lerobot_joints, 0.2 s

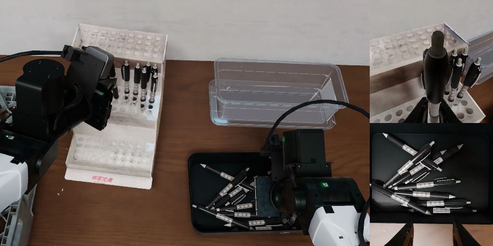R joints 2 75 56 -47 0 0, 304 -246 158, 41 1 -91, 3 -100 1, 32. L joints -19 95 69 5 14 5, 475 54 269, 79 -51 -35, -54 -84 0, 9. Camera 2 -7 879, 53 -10 -84, -4 -100 9
{"right_j1.pos": 1.9, "right_j2.pos": 75.3, "right_j3.pos": 56.1, "right_j4.pos": -46.5, "right_j5.pos": 0.0, "right_j6.pos": -0.5, "right_grip.pos": 34, "left_j1.pos": -18.8, "left_j2.pos": 95.2, "left_j3.pos": 68.9, "left_j4.pos": 5.2, "left_j5.pos": 14.3, "left_j6.pos": 4.7, "left_grip.pos": 10}

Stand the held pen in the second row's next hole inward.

{"right_j1.pos": 1.8, "right_j2.pos": 75.0, "right_j3.pos": 55.9, "right_j4.pos": -46.2, "right_j5.pos": -0.1, "right_j6.pos": -0.1, "right_grip.pos": 35, "left_j1.pos": -21.3, "left_j2.pos": 101.4, "left_j3.pos": 74.3, "left_j4.pos": 7.1, "left_j5.pos": 14.2, "left_j6.pos": 5.7, "left_grip.pos": 0}
